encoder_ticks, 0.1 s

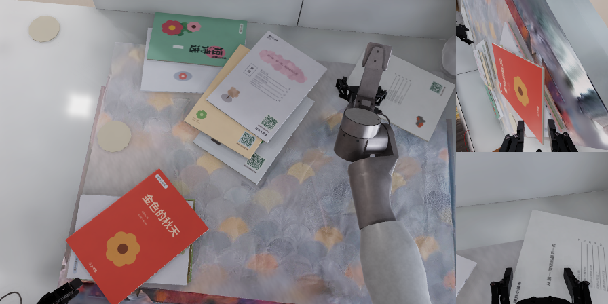R joints 38 7 -22 -53 31 34 -30, 689 -233 17, 75 -18 -63, -21 -98 4, 70. L joints 0 108 89 -120 41 13 50, 181 314 56, 67 -53 -53, -38 38 -85, 33. Camera 163 19 962, 33 3 -94, 10 -99 0
2486,2124,1799,1449,2400,2437,1709,70,2046,3276,3064,685,2517,2194,2616,33

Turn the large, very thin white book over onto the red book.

2437,2153,1797,1370,2421,2462,1688,70,2046,3276,3064,685,2517,2194,2616,33
